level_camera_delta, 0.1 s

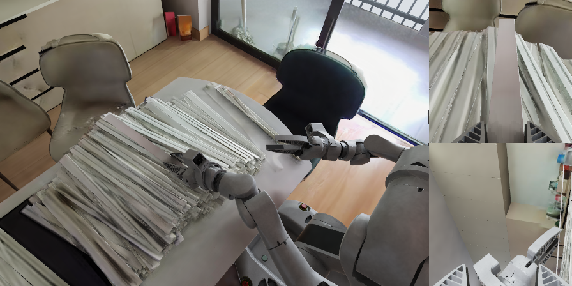R 202 774 532, -96 -26 -7, -27 96 11, 58. L -152 823 494, -70 45 55, 59 -8 81, 32. Camera 1005, 0 82 57, 100 0 0

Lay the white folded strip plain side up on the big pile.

R505502502500500499502 L496506501497500502468
